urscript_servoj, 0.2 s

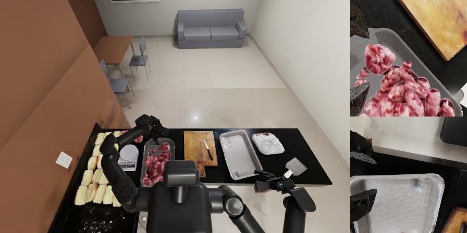R joints 58 -35 -67 -109 20 -44 67, 193 -554 100, 41 9 -91, 89 20 42, 51. L joints -84 45 -86 -94 8 8 -85, 459 137 132, -17 -20 -97, -77 64 0, 82. Camera -96 -4 1180, 62 3 -79, 2 -100 -3
servoj([1.0202, -0.6181, -1.1625, -1.8954, 0.3576, -0.7717, 1.1664]) # right
rq_move(117) # right
servoj([-1.4681, 0.7884, -1.4962, -1.6358, 0.1342, 0.1363, -1.4892]) # left
rq_move(34) # left

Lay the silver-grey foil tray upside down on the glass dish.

servoj([1.0183, -0.6157, -1.1608, -1.9005, 0.3573, -0.7671, 1.1657]) # right
rq_move(119) # right
rq_move(32) # left
